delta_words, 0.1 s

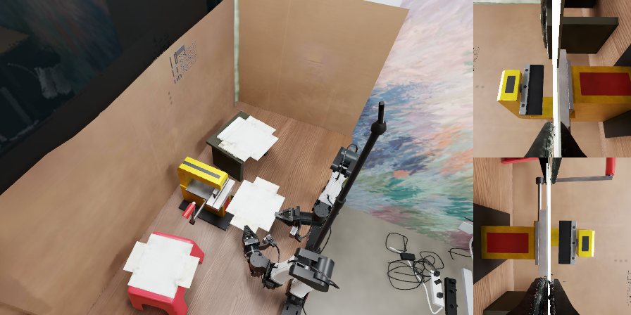R 181 1177 590, -99 0 11, 0 -100 -1, 2. L 46 1179 527, -22 1 98, 2 100 0, 3. Camera 1367, 0 79 61, 100 0 0

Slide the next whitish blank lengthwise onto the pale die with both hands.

R left 24 up 5 away 3 ccw 2 close 2 L left 29 up 6 away 10 tipaway 1 ccw 2 tipleft 1 close 3
